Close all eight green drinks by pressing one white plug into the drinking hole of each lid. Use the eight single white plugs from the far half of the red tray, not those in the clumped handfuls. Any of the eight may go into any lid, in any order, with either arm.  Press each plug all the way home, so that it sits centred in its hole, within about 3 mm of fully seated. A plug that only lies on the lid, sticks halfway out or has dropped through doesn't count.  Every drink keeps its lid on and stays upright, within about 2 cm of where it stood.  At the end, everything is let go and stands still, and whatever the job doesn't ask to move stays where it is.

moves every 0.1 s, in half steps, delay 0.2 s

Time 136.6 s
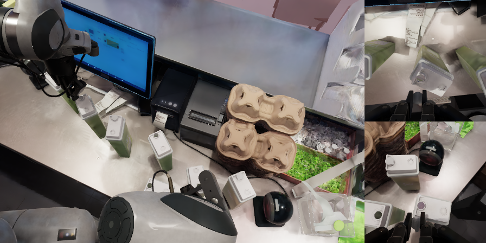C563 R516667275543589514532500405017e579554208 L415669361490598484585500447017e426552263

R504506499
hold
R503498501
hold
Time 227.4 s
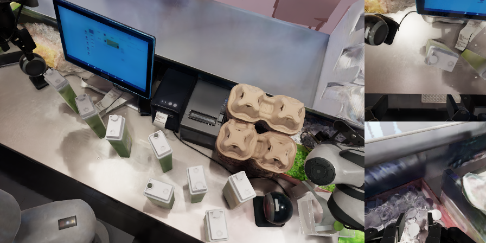C563 R638708338562564545559499419038e635597217 L377652386492598482591500459089e417557287

R500502500504510499500
R498502501504508499500
R498502501503508497500
R498502501503508497500
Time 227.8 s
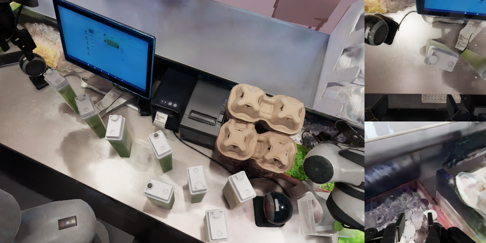C563 R638708337563564543557499418038e635597218 L377652386492598482591500459089e417557287

R496504501504506499500
R496504501
R498504501
hold
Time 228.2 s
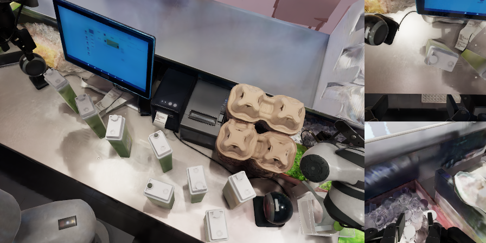C563 R638708337565563542554500416038e635598219 L377652386492598482591500459089e417557287

hold
hold
R503496501
R503496503
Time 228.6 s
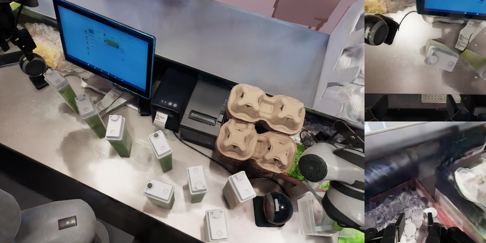C563 R638709337565563542554500416038e635599219 L377652386492598482591500459089e417557287

R503498501
hold
hold
hold
hold
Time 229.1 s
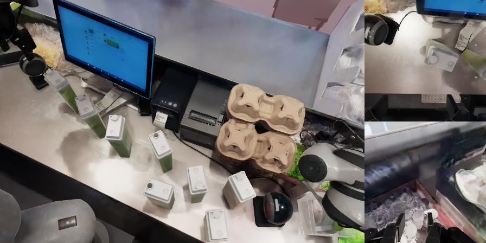C563 R638708338565563542554500416038e635599219 L377652386492598482591500459089e417557287

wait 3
R491500504498492501500
R485500506497486503500
R481500507495482504500
R480500508495478504500
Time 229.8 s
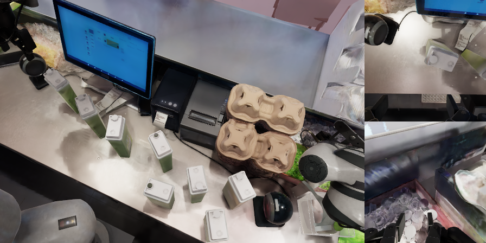C563 R638708338565563543555501416038e635599218 L377652386492598482591500459089e417557287

R484502504495482504500
R489506500494488502500
R493510498496492501500
R491514499496492501500
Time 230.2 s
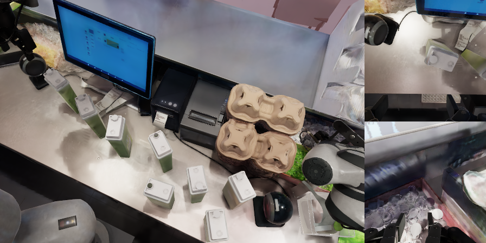C563 R636708339561564547560501420038e636599217 L377652386492598482591500459089e417557287

R492518501496492501500
R493522498496494501500
R495524498496494501500
R497526497496494500500
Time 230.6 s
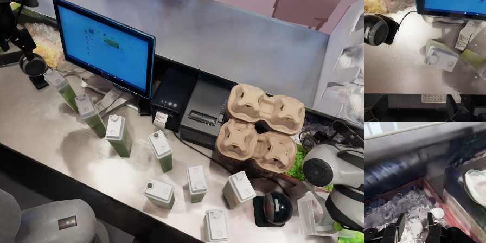C563 R636709339561564547561501421038e636600217 L377652386492598482591500459089e417557287

R499522498496496500500
R499518498496496500500
R498514501
R501510502
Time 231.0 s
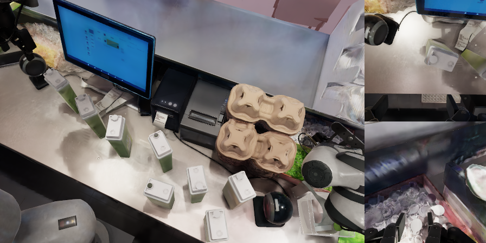C563 R635711339560564547561501421038e637601217 L377652386492598482591500459089e417557287

R501510502
R501510502
R499510503
R498506505
R498504507
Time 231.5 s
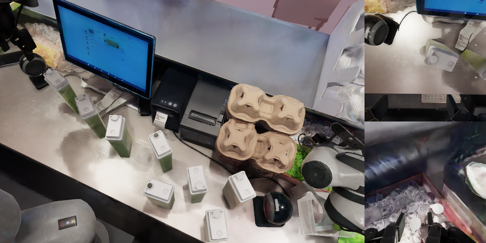C563 R636712338560565547561500421038e637601217 L377652386492598482591500459089e417557287

R498502505
hold
hold
hold
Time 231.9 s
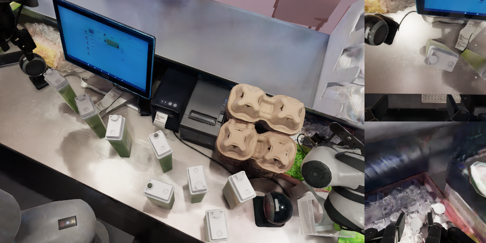C563 R635712339560565548562500422038e637601218 L377652386492598482591500459089e417557287

hold
hold
hold
R501502497
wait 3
